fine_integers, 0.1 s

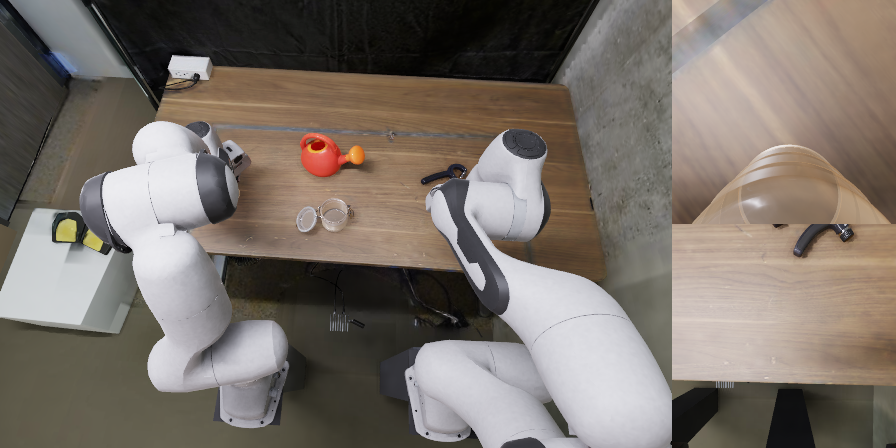R 333 -245 308, 0 2 -100, 0 -100 -2, 78. L 504 398 54, -1 -1 -100, 76 -65 0, 62. Camera -35 25 1100, 38 2 -92, 6 -100 0
33329,-24527,30778,-31205,-40,38,7800,50359,39784,5391,28479,13217,-178,6154

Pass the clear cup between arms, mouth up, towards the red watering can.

33326,-24527,30775,-31205,-40,40,7800,50237,39730,5637,28484,13210,-91,6111
